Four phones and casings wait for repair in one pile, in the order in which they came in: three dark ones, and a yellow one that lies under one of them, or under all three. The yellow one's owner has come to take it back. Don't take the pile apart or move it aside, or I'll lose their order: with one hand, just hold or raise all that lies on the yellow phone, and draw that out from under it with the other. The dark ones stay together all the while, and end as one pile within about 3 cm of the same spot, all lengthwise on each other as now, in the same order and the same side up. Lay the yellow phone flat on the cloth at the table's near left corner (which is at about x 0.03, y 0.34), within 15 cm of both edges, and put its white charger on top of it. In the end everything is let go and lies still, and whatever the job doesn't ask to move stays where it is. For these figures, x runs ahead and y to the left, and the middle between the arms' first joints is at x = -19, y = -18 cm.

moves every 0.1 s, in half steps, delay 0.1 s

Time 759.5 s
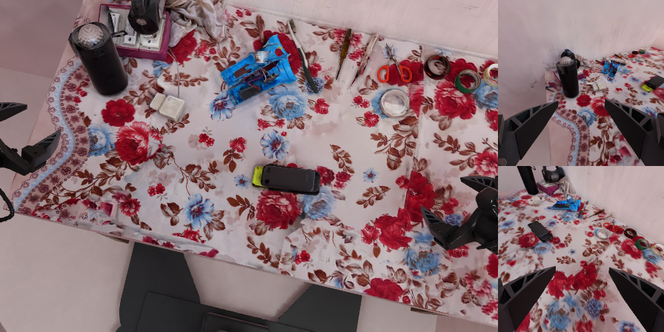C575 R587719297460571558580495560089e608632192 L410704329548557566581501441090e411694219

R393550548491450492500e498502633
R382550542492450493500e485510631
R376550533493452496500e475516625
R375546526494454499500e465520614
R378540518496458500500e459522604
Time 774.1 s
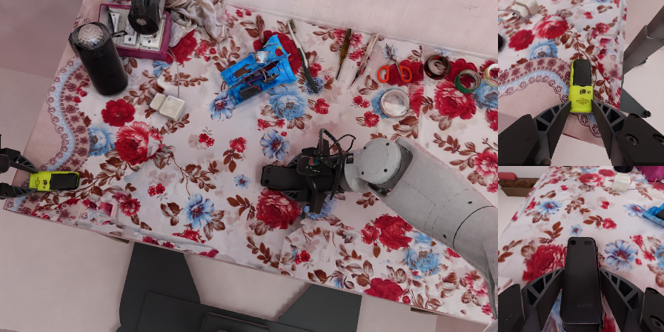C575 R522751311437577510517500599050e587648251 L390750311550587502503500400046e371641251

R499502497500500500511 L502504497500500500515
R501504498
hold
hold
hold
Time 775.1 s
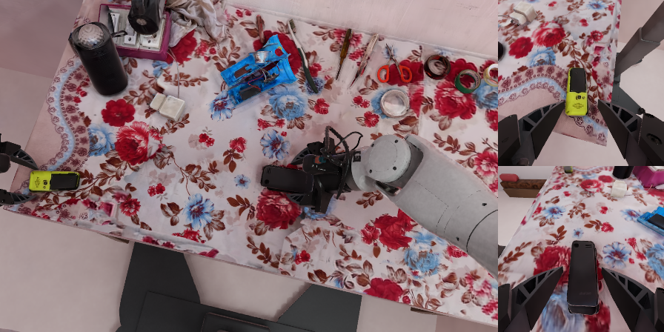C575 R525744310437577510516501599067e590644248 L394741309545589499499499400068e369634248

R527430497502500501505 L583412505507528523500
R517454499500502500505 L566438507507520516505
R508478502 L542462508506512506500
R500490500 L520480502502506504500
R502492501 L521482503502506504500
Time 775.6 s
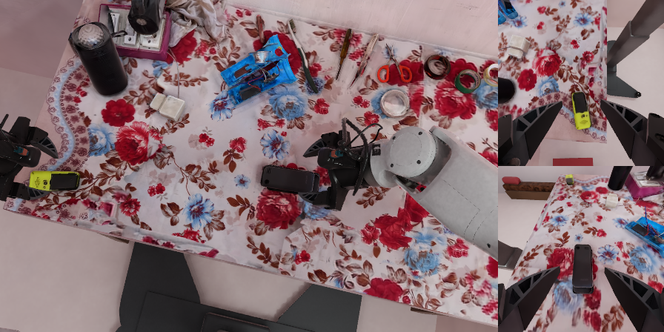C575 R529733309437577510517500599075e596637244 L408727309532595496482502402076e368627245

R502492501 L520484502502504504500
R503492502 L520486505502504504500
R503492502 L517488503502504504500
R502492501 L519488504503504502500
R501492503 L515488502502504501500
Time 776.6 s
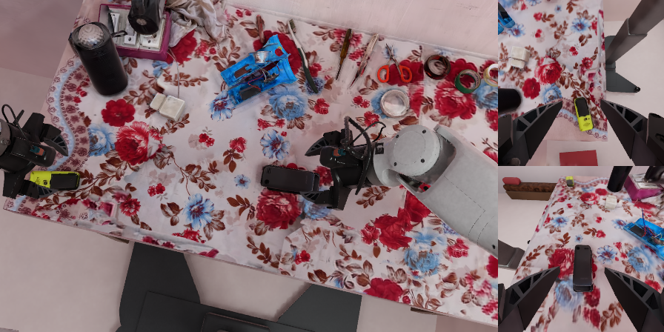C575 R530731309437577510517500599075e596636243 L413722309526596496477502403076e368627245

L512492503
L512492503
L512492503502502501500
L512490503
L512490503502502501500
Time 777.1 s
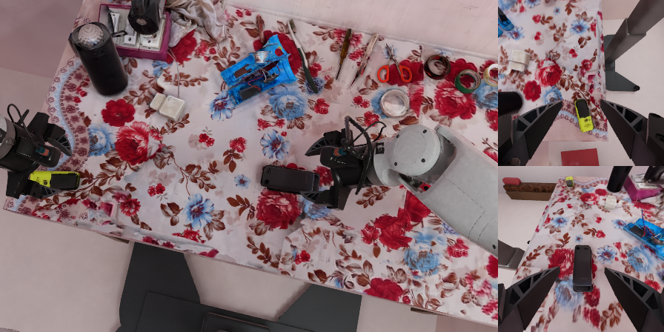C575 R530731309436577510517500599075e596636243 L415721309525597496475502403076e368627245

L510492503
L511492504502504501500
L510494503
L507494504
L503496502
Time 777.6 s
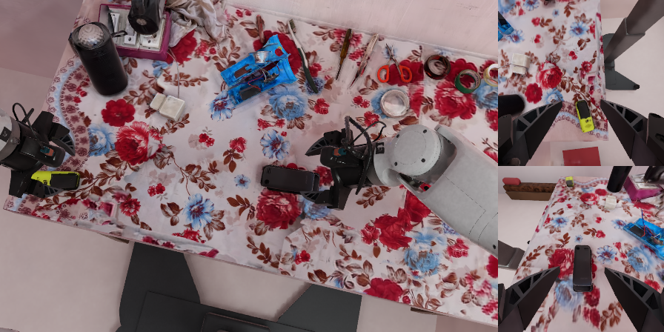C575 R530731309436577511517500599075e596636243 L417720309524597495473502404076e368627246

L502498504
L502498504
L502498504
L502498504
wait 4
L504504505e502506504
L514516515498498496500e504520516
L531534526495496492500e513540533
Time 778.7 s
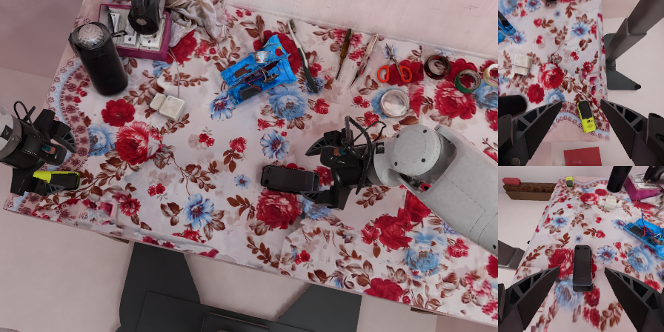C575 R530731309436577511517500599075e596636243 L418720310524597496474503404076e369629247

L549550538493498491500e523556551
L566558549493500491500e535564570
L585560557494504494500e552562584
L596558566495508497500e570556597
L603548573498512503500e587542605
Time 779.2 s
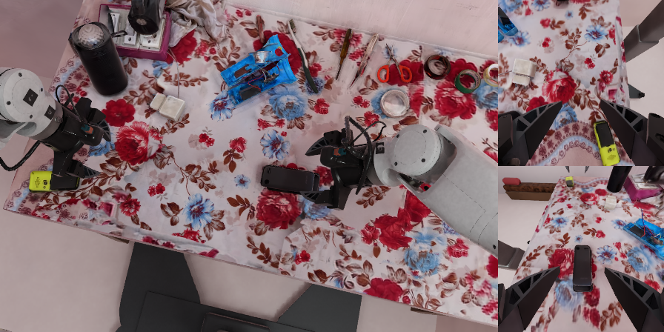C575 R530731309436577511517500599075e596636243 L432734321529595491474499403076e378642262

L600534578501516510500e598524605
L595518582504518516500e607506598
L582500586509518520500e609490588
L569484583514518520500e602478572
L552476577514514520500e587474554
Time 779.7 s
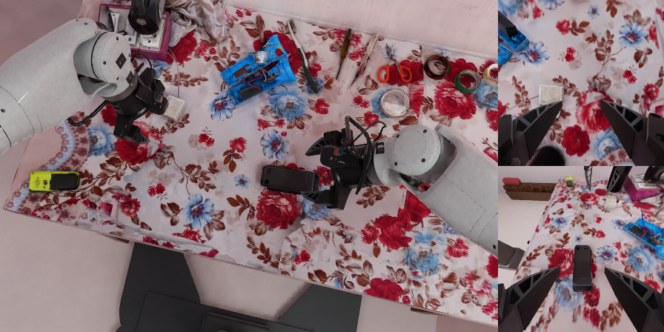C575 R530731309436577511517500599075e596636243 L454740341516598491462497407076e401646285

L538474562511510516500e568476538
L522482537508506510500e543484521
L508492514504502505500e517492507
hold
hold
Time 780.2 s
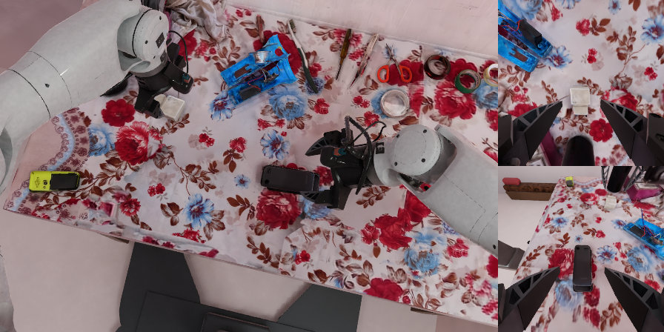C575 R530731309436577511517500599075e596636243 L460736351507600497457500410076e414642293

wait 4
L499512502500500500496
L499522502
L499530497
L498530496
L498526496
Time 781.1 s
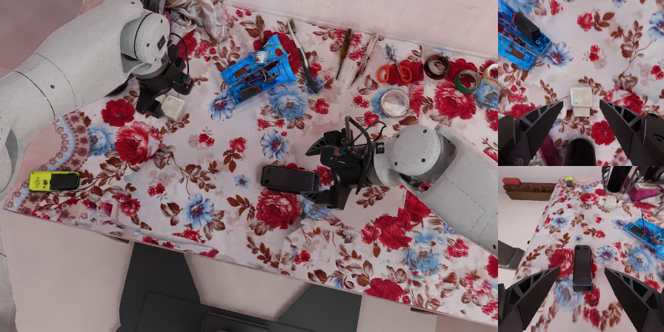C575 R530731309436577511517500599075e596636243 L460739352506600498457501410073e415643293

L499518497
L499516497497500501494
L499518497498500499494
L500518496
L500518496
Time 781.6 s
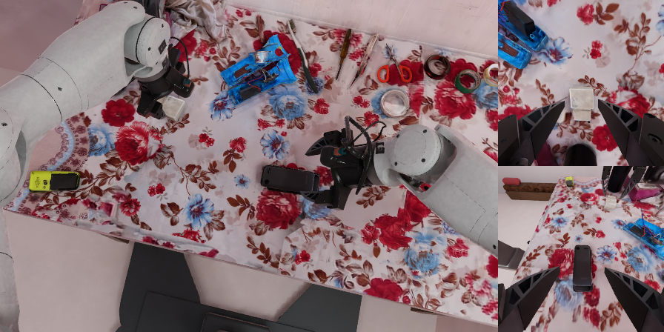C575 R530731309436577511517500599075e596636243 L460744352506600497457500409067e417646293

L501516498
L502514497
L500514496499498502500
L500514496
L499514497
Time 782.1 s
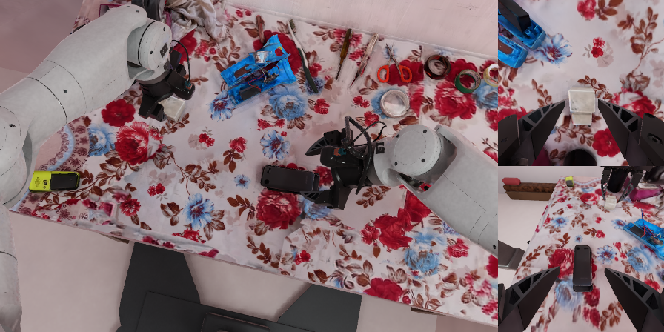C575 R530731309436577511517500599075e596636243 L460746353506600497458500409067e418647293

L499510497
L499510497
L501512498
L500514496
L500514496
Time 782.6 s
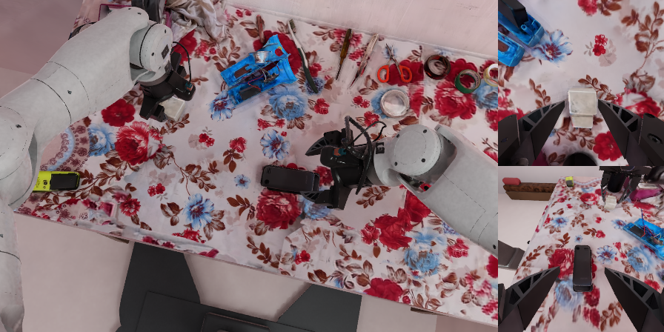C575 R530731309436577511517500599075e596636243 L460749353506600497458500409067e420648293

L499514497
L499514497
L500510496
L500506496
L499504497
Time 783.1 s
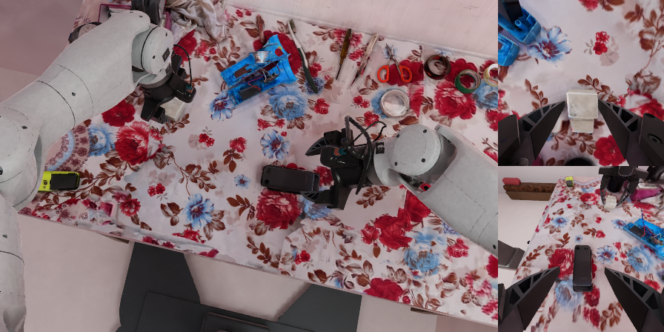C575 R530731309436577511517500599075e596636243 L460751353506600497458500409067e421650293

L499504497
L499504497
hold
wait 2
L500500500500500500466
L500500500500500500466
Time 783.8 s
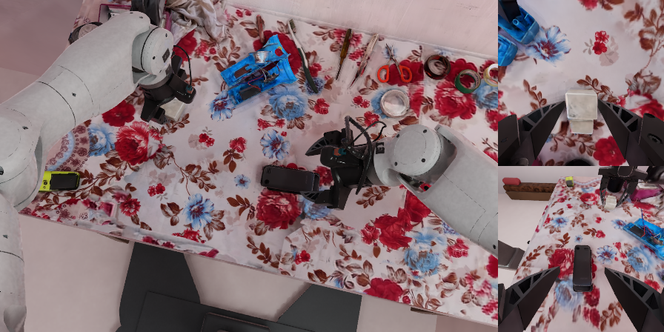C575 R530731309436577511517500599075e596636243 L459751352506600497458500409067e421650293

L500500500500500500479
L500500500500500500490
L500500500500500500490
L500500500500500500490
L501482498
L499464497
L487442483501496498490
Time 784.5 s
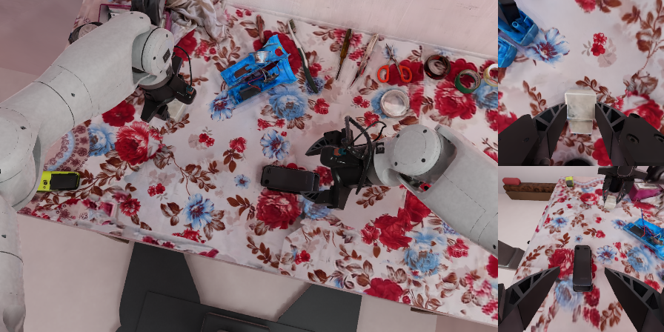C575 R530731309436577511517500599075e596636243 L460750352506600496458499409044e418649292

L474430466501492498490
L461424449501490498490
L459426441501490498490
L459432441501490498490
L461436444501490498490
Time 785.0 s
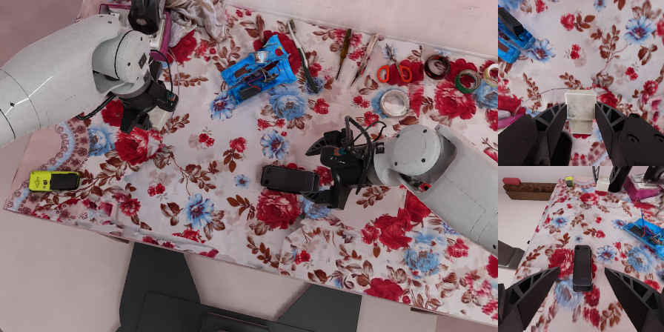C575 R530731309436577511517500599075e596636243 L452734340506600497465499406044e401640287

L472450460501494498490
L480462474501496498490
L491480488
L497490498
L501494503
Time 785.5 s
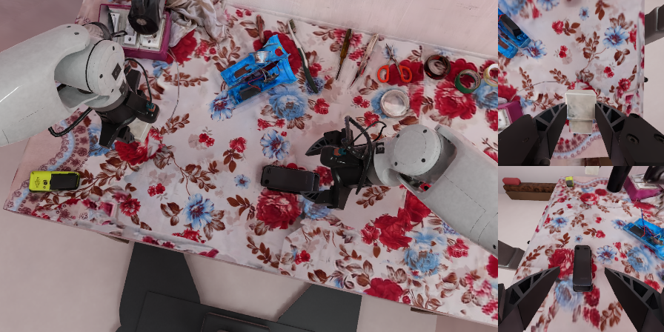C575 R530731309436577511517500599075e596636243 L447726332507600497469499405044e390635280

L501494503
L501496503
hold
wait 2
L480510495500496500490e488502488
L429536479498488499490e459508459
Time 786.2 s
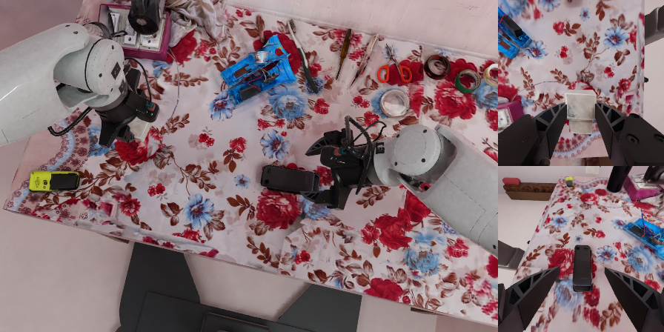C575 R530731309436577511517500599075e596636243 L446726332507600498469500405044e388635278

L365566450497478498490e429510420
L316580421497470498490e413500388
L302572403496466502490e420484376
L324550405497470505490e440474390
L384526429500482504490e465478426
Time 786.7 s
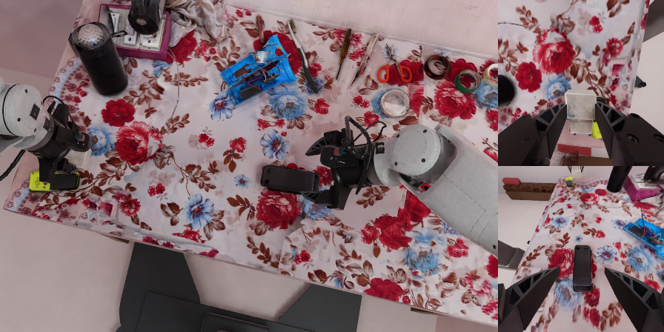C575 R530731309436577511517500599075e596636243 L411739318508600500490500401044e374635259

L450510463499492502490e485488466
L491504488
hold
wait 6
L500512500
L500522500
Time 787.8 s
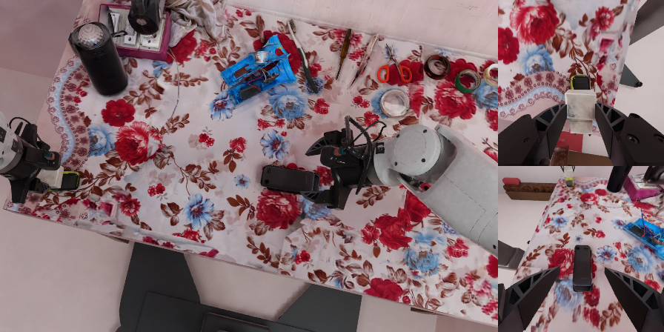C575 R530731309436577511517500599075e596636243 L400741312507600500495500400044e370632250

L499526497
L498524496
L499516497
L499512497
L499506497499500502521
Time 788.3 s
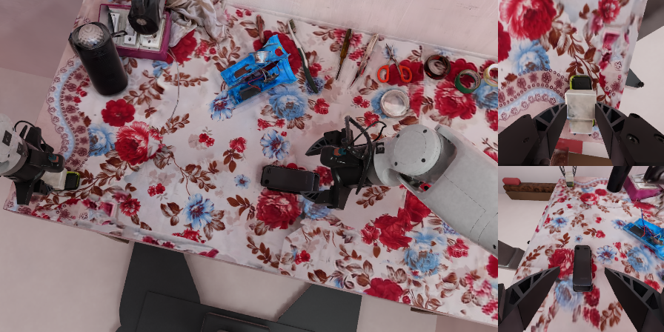C575 R530731309436577511517500599075e596636243 L400746312507600500495500400044e371634253

L499504497499500502521
L499502497500502500514
hold
hold
hold
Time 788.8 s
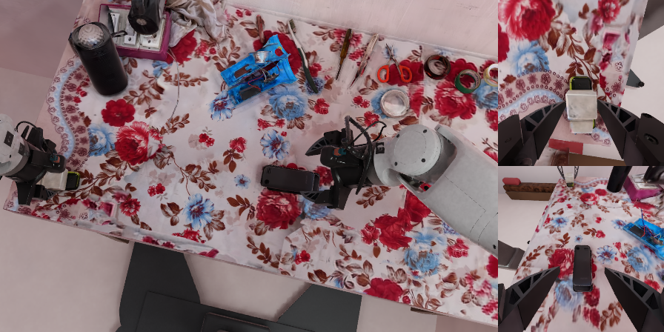C575 R530731309436577511517500599075e596636243 L401747312508600500495500400063e371634253

hold
L498478499
L498456499
L498426508502498501508
L498408508503498499508
L500402512504500498508
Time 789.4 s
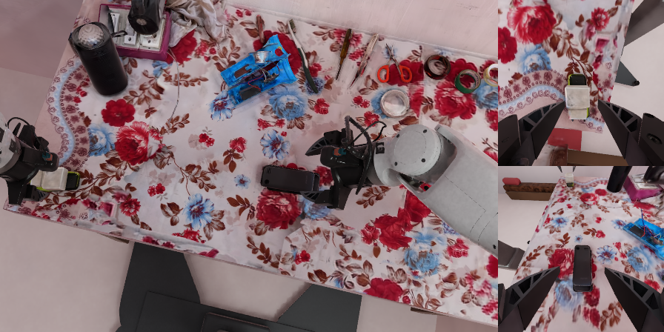C575 R530731309436577511517500599075e596636243 L400740310506600498495498400066e370632250

L497406510503500499505
L498428511
L499450509
L500476504
L500490504
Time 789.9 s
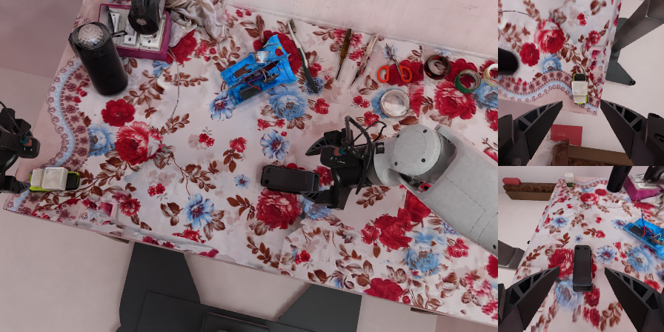C575 R530731309436577511517500599075e596636243 L399721311507600499495499400075e368628243

L501496503
L501496503
L501496503
hold
hold
hold
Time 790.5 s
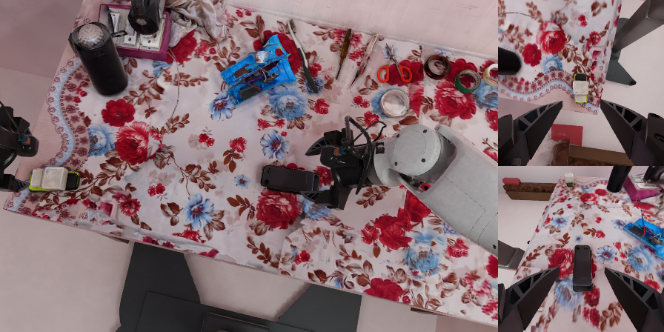C575 R530731309436577511517500599075e596636243 L399720311507600499495500400075e367627242

hold
hold
hold
hold
hold
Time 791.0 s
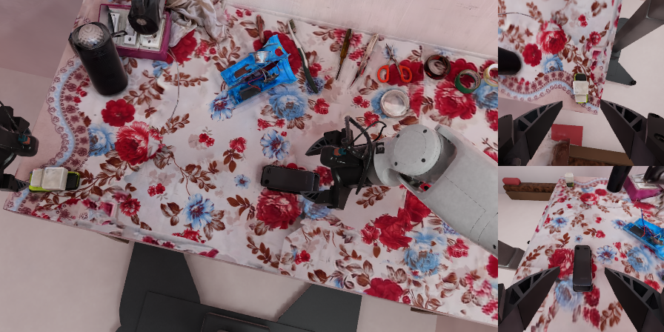C575 R530731309436577511517500599075e596636243 L399720311507600499495500400075e367627242

hold
hold
hold
hold
hold
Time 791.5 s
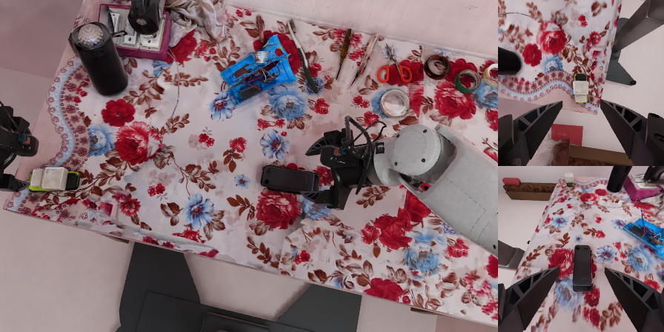C575 R530731309436577511517500599075e596636243 L399720311507600499495500400075e367627242

done
